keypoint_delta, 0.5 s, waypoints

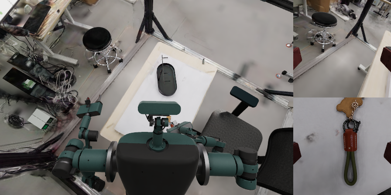R 181 1115 156, -19 95 24, 91 8 42, 86. L -376 993 341, 2 39 92, 96 -27 9, 86. Camera 1185, -1 95 33, 100 1 0

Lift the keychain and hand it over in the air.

R502503498515510496514498499 L499502499500500500500500500
